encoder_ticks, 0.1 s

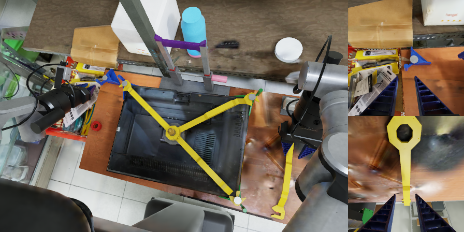R joints -61 -43 67 -31 -90 92 -88, 287 -372 62, -46 4 -89, -8 -100 -1, 40. L joints -30 78 -66 -101 -2 25 -2, 429 365 88, 70 -6 -71, -9 -100 0, 34. Camera 179 -173 854, 22 23 -95, 18 -96 -20
1356,1557,2813,1701,1022,3089,1044,40,1705,2937,1295,904,2025,2334,2026,34

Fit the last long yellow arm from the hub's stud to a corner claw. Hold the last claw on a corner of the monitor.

1369,1581,2817,1737,1025,3069,1027,44,1683,2897,1283,962,2034,2318,2040,34
